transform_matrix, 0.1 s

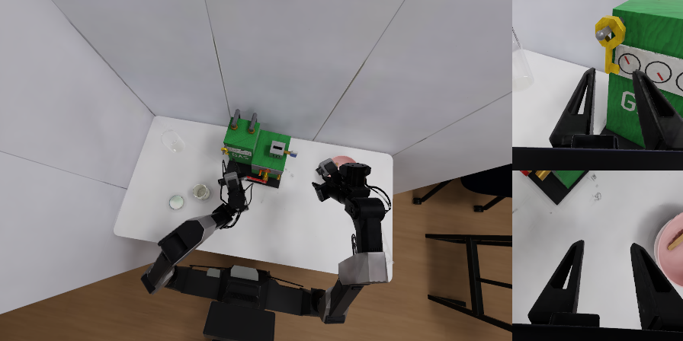R 436 -213 221, 43 32 -84, 61 -79 0, 38. L 468 130 182, 91 42 0, 42 -91 0, 35. Camera 235 -16 952, 27 4 -96, 16 -99 0
right matrix: 0.668 0.608 0.430 0.436 0.514 -0.794 0.324 -0.213 0.539 0.004 -0.842 0.221; gripper: 0.038
left matrix: 0.003 0.421 0.907 0.468 0.005 -0.907 0.421 0.130 1.000 0.003 -0.004 0.182; gripper: 0.035

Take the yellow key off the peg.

right matrix: 0.668 0.607 0.431 0.436 0.513 -0.795 0.324 -0.213 0.539 0.005 -0.842 0.221
left matrix: 0.001 0.419 0.908 0.469 0.007 -0.908 0.419 0.131 1.000 0.006 -0.004 0.183; gripper: 0.033
